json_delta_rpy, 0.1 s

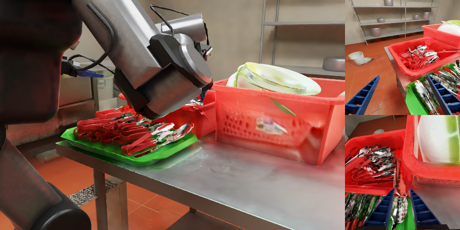R 469 -84 160, 64 35 -69, 31 -93 -19, 33. L 342 318 203, 94 -24 -25, -25 -97 1, 101. Camera -234 -723 352, 66 71 -26, 73 -68 0

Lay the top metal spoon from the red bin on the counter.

{"right": {"position": {"x": 0.4, "y": 1.1, "z": -1.7}}}
